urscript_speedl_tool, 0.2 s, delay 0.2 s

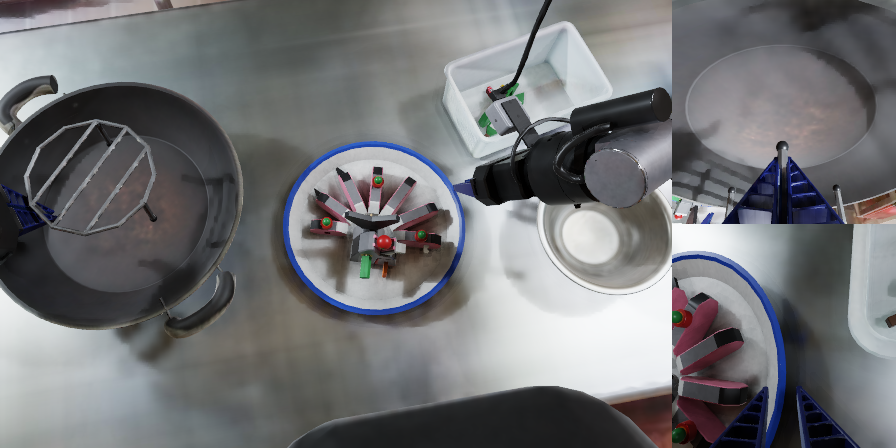R 192 786 317, -51 81 29, 81 36 46, 23. L -374 691 233, 31 93 21, -55 -1 84, 8. Camera 838, 0 95 31, 100 0 0

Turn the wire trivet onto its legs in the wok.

speedl(in_tool([0.000, 0.000, 0.000, 0.00, 0.00, 0.00]), a=5) # right
rq_move(200) # right
speedl(in_tool([0.032, 0.002, 0.079, 0.00, 0.00, 0.00]), a=5) # left
rq_move(255) # left
